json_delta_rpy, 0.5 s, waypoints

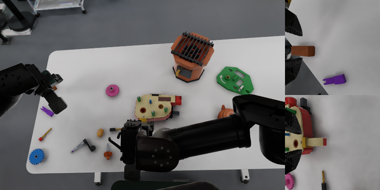R 394 74 82, 49 -3 -87, 6 100 0, 34. L 563 468 80, 37 29 -88, -63 78 -1, 50. Camera 155 -3 854, 42 9 -90, 3 -100 -9

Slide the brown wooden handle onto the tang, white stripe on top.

{"right": {"position": {"x": 0.0, "y": -0.1, "z": 0.0}, "rotation": {"roll": 0.0, "pitch": 0.0, "yaw": -0.1}, "grip": 0.37}, "left": {"position": {"x": 4.9, "y": 17.8, "z": -17.3}, "rotation": {"roll": 1.4, "pitch": -0.8, "yaw": -0.4}, "grip": 0.54}}
